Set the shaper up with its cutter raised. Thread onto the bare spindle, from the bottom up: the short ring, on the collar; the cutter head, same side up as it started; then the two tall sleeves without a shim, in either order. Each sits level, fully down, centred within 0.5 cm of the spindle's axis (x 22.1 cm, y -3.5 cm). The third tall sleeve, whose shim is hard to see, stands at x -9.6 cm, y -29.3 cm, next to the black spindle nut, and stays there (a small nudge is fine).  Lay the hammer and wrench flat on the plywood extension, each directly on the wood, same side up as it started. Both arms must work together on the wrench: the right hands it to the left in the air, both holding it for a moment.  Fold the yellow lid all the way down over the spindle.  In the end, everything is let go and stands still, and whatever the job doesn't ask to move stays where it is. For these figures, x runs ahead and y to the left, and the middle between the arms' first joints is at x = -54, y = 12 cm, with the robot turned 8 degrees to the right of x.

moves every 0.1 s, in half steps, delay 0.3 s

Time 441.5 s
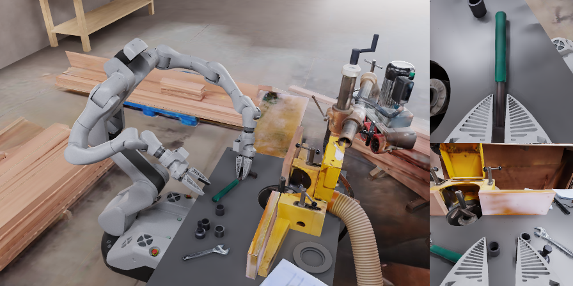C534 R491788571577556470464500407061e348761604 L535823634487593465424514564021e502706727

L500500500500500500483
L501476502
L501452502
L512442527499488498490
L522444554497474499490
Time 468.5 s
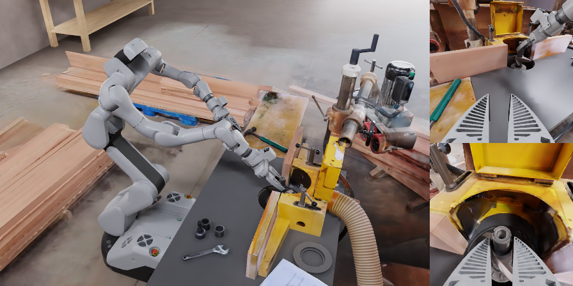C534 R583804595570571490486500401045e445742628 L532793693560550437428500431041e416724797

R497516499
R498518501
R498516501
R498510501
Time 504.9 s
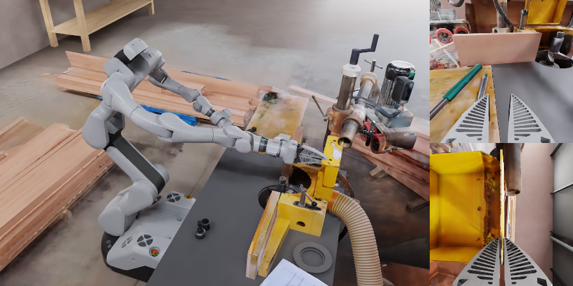C534 R616740564596507474507400497005e448724584 L545811699576550458451500413041e419740789

R450504520493500481500
R450508520493500481505
R450512520493500481500
R450516520494500485500
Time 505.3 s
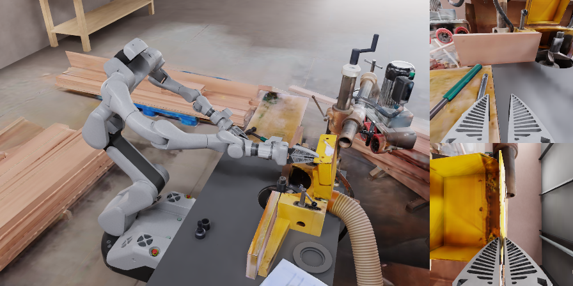C534 R608740567596496474496400500006e442729580 L545811699576550458451500413041e419740789

R450518520495500487500
R450522520496500489505
R452524520496500489500
R454528519496500489500e467542514
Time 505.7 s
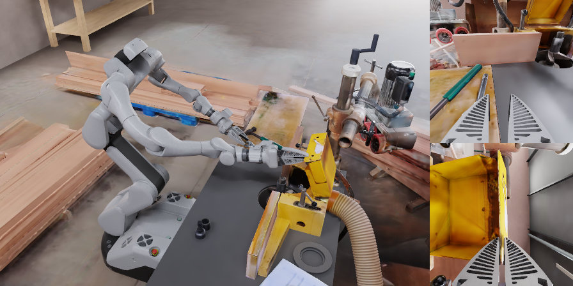C534 R598742571595484474484401504008e436736579 L545811699576550458451500413041e419740789

R454530519495500487505e466544519
R454536519495500487500
R457538518496500489500
R465530515496500495515
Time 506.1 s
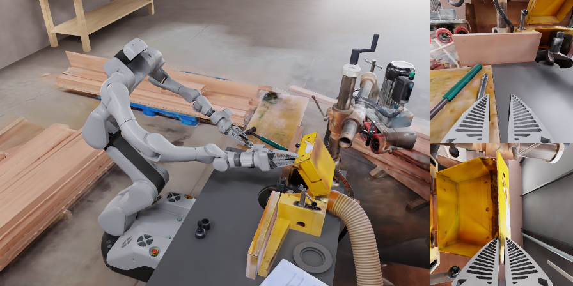C534 R589746574593476474476403506010e430743580 L545811699576550458451500413041e419740789

R473522512497498499515
R476514509499498503528e471518498
R474510510499500503519e469518496
R474516510499500504527
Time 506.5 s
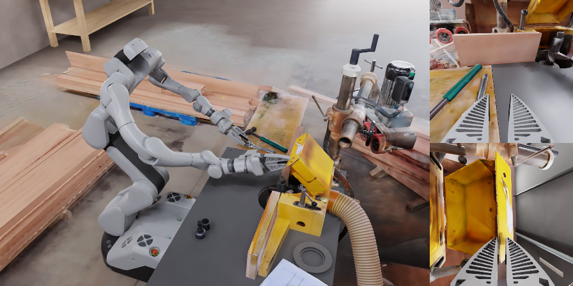C534 R582751577592469475470405508019e426748583 L545811699576550458451500413041e419740789

R477514508500500506520
R479508506499500504528
R479504506499500503519
R481506507499500504526
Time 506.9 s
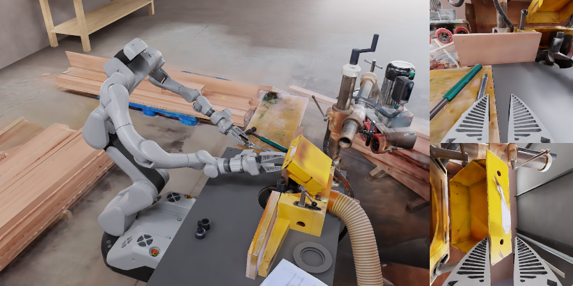C534 R578752578592471475472404507055e421750581 L545811699576550458451500413041e419740789

R481506507499500504518
R483506506499500503527
R485506506499500503519
R487520505500500506509
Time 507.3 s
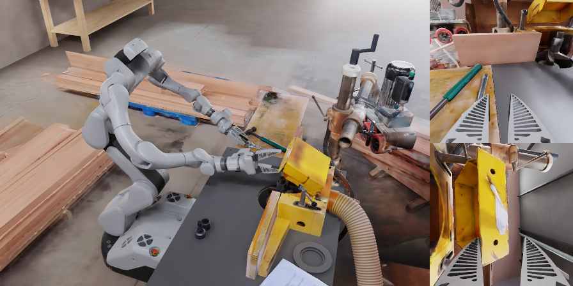C534 R575753579593474475475403506092e418750579 L545811699576550458451500413041e419740789

R487534505499500509500
R487544505499500509500e486514507
R491546503502500510500e486514509
R492546503501500508500
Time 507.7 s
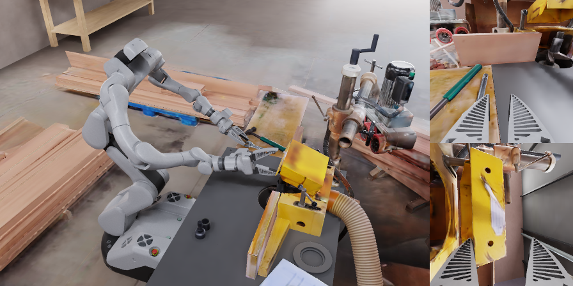C534 R573756580594478475478402505115e416750577 L545811699576550458451500413041e419740789

R495542504501500508500
R499538503501500508500
R501536502500500506500
R501528502501500504500
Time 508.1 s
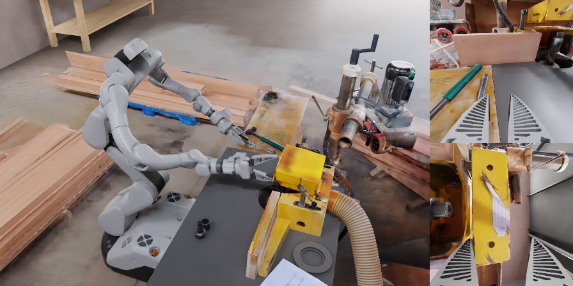C534 R571766581596485474486401504115e414752578 L545811699576550458451500413041e419740789

R501522502
R499516503501500502500
R499510503
R499504503
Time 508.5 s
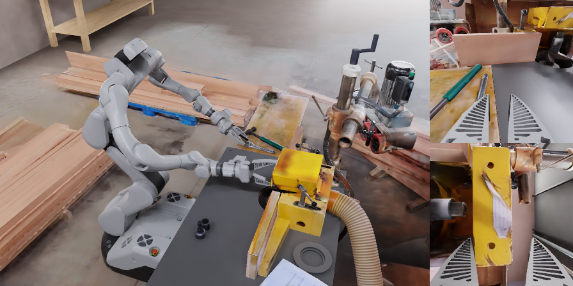C534 R572773581596490474490401502115e414753579 L545811699576550458451500413041e419740789

R501504502
R501504502
R501506502
R499508503498500501500
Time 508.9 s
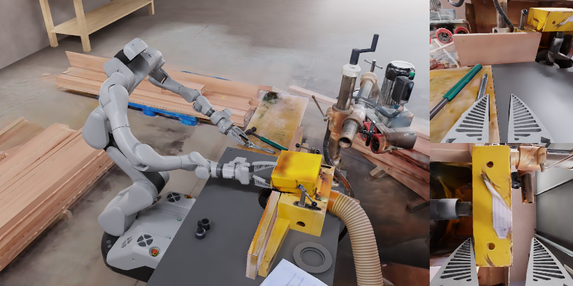C534 R572776580596491474491400502115e414753580 L545811699576550458451500413041e419740789

R499512503
R499510503
R499508503
R497506503
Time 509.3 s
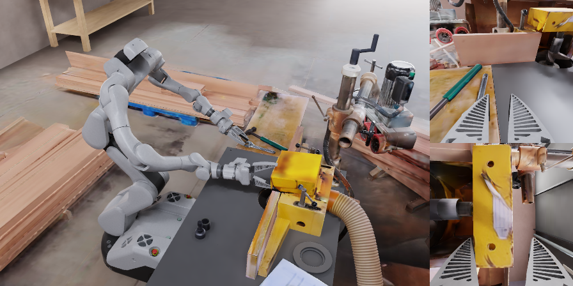C534 R572776580596490474491400502115e415754581 L545811699576550458451500413041e419740789

R497506503
R498506505
R497506503
R497506503
R499506503
R498504501
hold
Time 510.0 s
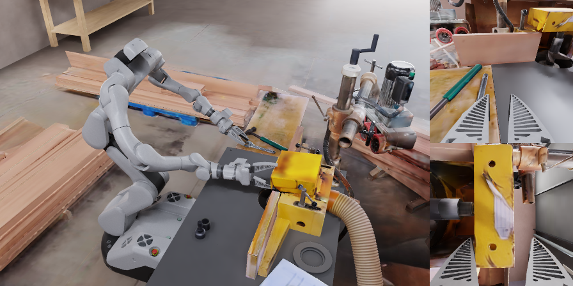C534 R572777581596491474491400503115e415754582 L545811699576550458451500413041e419740789

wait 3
R481502505
R463504509
R449504512
R443500512
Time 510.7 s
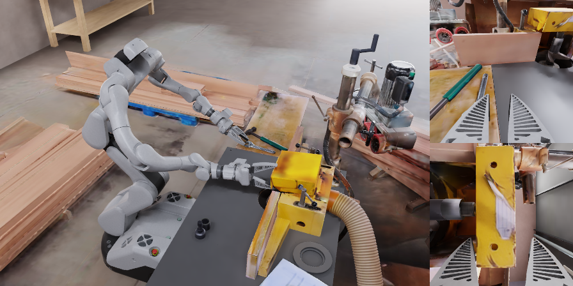C534 R571777581596491474491400503115e414754581 L545811699576550458451500413041e419740789

R433494516
R425488517
R419484517
R417482518
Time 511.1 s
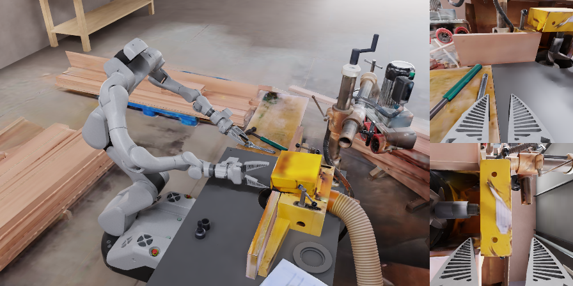C534 R561777584596491474491400503115e407754578 L545811699576550458451500413041e419740789

R431484515
R446488509e453500494
R471494502e470504500
R489506498
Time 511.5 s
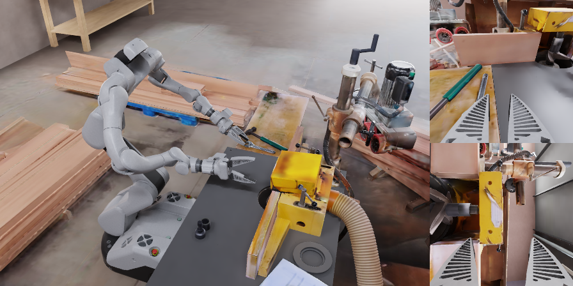C534 R546774588596491474491400503115e397754574 L545811699576550458451500413041e419740789

hold
hold
R501498497
R501498497
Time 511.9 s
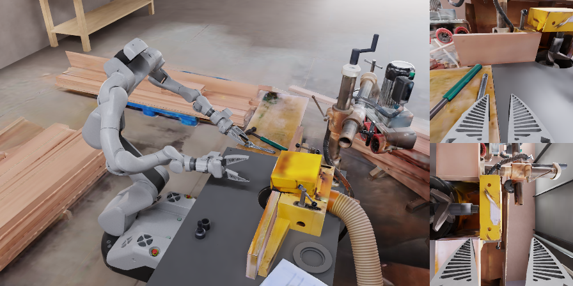C534 R541773590596491474492400503115e392754573 L545811699576550458451500413041e419740789

hold
hold
hold
hold
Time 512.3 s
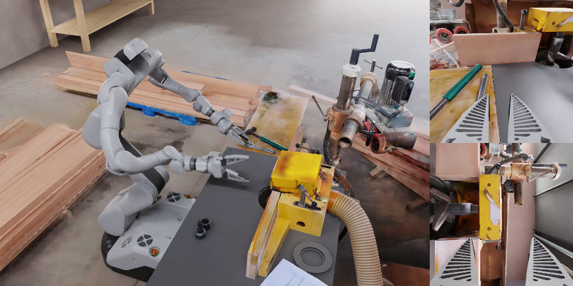C534 R541773589596491474491400503115e392754573 L545811699576550458451500413041e419740789

hold
hold
hold
hold
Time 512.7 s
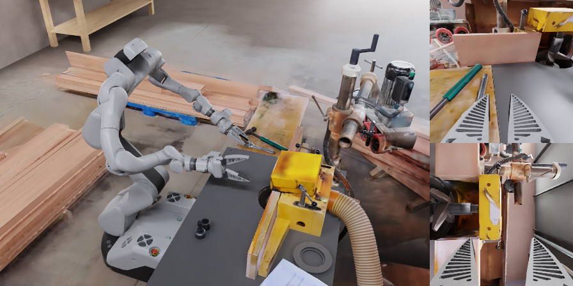C534 R541773589596491474491400503115e392754573 L545811699576550458451500413041e419740789

hold
hold
hold
hold
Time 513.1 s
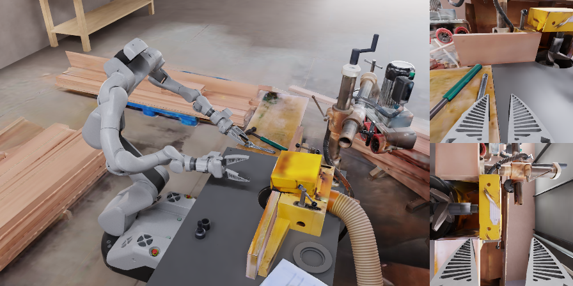C534 R541773589596491474491400503115e392754573 L545811699576550458451500413041e419740789

done
